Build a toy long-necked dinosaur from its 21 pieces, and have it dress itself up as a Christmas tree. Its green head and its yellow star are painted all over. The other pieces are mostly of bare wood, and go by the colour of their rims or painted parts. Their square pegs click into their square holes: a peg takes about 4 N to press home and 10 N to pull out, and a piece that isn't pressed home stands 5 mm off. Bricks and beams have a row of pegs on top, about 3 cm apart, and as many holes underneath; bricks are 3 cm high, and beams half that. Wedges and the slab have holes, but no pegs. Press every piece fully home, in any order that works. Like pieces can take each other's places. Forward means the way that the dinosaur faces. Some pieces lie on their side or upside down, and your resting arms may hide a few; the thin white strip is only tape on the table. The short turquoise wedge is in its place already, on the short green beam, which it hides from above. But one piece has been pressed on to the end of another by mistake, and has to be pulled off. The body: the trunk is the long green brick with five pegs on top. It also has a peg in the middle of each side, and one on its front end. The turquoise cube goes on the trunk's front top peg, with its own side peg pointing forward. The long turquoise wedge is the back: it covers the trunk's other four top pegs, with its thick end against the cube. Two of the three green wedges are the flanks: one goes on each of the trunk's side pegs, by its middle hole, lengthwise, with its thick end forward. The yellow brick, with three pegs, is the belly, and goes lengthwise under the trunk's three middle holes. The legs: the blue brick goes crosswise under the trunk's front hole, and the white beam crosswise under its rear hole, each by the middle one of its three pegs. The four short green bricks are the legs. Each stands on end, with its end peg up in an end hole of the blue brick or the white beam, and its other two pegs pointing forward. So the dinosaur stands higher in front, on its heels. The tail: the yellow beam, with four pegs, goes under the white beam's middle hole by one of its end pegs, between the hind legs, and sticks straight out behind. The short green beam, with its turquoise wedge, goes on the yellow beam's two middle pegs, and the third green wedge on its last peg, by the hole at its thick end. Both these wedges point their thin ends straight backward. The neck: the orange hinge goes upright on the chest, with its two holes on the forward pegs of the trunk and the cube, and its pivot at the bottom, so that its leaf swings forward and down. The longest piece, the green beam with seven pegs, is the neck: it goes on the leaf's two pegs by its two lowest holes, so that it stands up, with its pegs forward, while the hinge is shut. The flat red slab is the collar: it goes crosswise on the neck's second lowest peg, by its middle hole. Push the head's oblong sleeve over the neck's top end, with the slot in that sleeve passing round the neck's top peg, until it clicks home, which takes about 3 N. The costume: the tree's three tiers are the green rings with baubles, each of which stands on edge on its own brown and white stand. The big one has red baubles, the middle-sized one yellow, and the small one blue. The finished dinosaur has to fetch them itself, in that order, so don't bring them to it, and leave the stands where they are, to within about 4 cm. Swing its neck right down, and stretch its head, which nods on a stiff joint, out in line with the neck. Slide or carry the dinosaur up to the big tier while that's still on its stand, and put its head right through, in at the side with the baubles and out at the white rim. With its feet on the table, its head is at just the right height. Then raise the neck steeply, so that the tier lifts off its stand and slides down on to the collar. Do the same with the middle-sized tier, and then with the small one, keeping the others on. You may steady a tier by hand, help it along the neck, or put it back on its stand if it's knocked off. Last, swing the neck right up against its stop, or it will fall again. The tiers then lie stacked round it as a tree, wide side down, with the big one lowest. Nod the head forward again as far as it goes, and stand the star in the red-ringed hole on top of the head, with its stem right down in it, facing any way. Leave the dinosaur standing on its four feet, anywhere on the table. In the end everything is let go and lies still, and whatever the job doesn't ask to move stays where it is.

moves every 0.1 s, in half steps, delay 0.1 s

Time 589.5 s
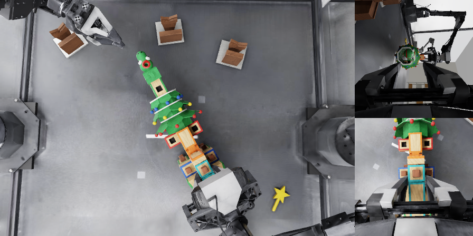C585 R517645236473582551587499549031 L470646307586511449506401489046

R503504493 L499504496
R503504495 L499502496
R503506493
R503506495
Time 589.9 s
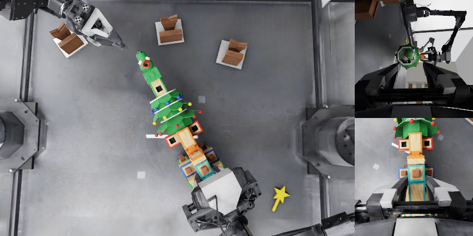C585 R517645236473582551587499549031 L470646307585511449506401490046

R503506495
R503506495
R503506495
R501504494 L506506499498502500500
R503506495 L512508497496502499500
R503506495 L518510498
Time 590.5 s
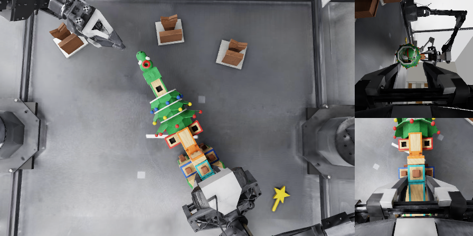C585 R517645236473582551587499549031 L470648306585510448507401491046

R503506495 L516506500497502497500
R503506495 L516500500
R503506495 L518496500
R503506495 L522496497
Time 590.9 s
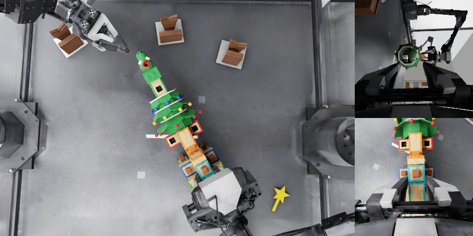C585 R517645236473582551587499549031 L473649304585509447506400493046

R501506496 L524498497
R503506495 L523498495
R503506495 L522498497
R503506495 L522498497
